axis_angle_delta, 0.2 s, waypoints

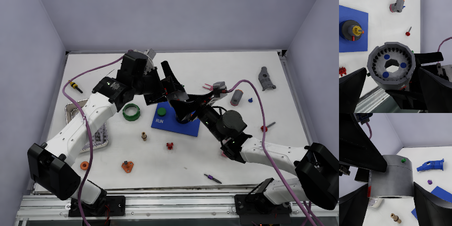R 301 -1 268, 75 63 18, 63 -61 -48, 68. L 316 28 282, 49 -66 -57, -7 -68 73, 85. Camera -155 47 969, 50 -1 -87, -1 -100 1

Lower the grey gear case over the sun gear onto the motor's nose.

right gripper: 2.7
left position: 0.2 -0.9 -0.7; rotation: -0.24 0.89 -0.39 0.7; gripper: 8.6
